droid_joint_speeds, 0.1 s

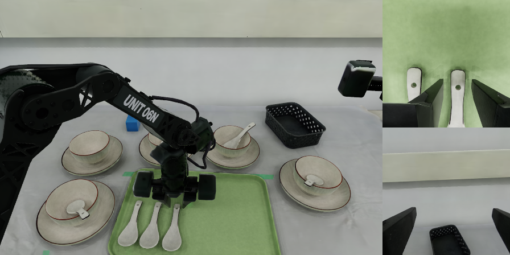R joints -1 64 31 31 3 2, 382 -329 353, 100 -3 -2, -3 -100 -4, 83. L joints -41 127 77 -37 -3 -38, 299 68 23, 6 -1 -100, -6 -100 0, 30. Camera -104 24 552, 81 1 -59, 2 -100 0

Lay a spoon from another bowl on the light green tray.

[0.00, 0.00, 0.00, 0.00, 0.00, 0.00, 0.00, 0.10, -0.18, 0.04, -0.27, 0.01, 0.05, 0.62]
